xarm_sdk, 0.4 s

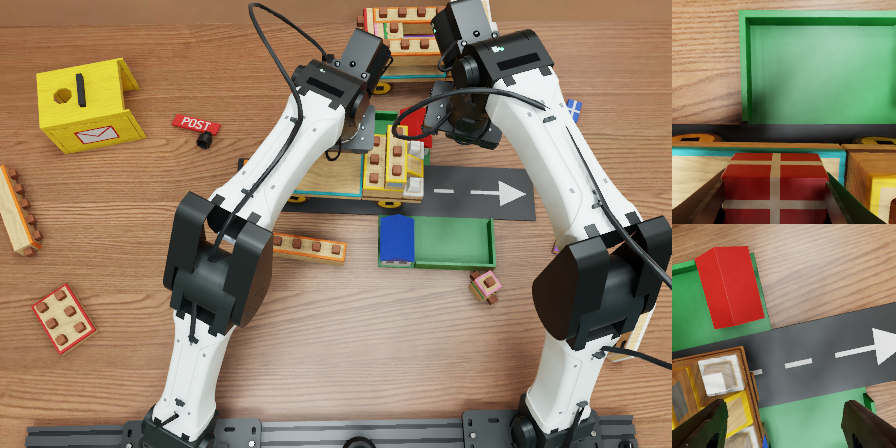R 427 -151 173, 24 -7 -97, -29 -96 0, 58. L 452 21 108, 29 -3 -96, -8 -100 1, 43. Camera 18 44 908, 34 -2 -94, -3 -100 1
right.set_servo_cartesian([427.2, -150.7, 173.2, -179.8, -14.3, -17.1])
right.set_gripper_position(521)
left.set_servo_cartesian([451.7, 21.0, 108.4, 179.6, -17.0, -4.5])
left.set_gripper_position(393)

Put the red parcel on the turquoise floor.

right.set_servo_cartesian([427.2, -150.7, 173.3, -179.7, -14.4, -17.1])
right.set_gripper_position(520)
left.set_servo_cartesian([449.5, 20.1, 98.7, 180.0, -15.7, -4.5])
left.set_gripper_position(269)
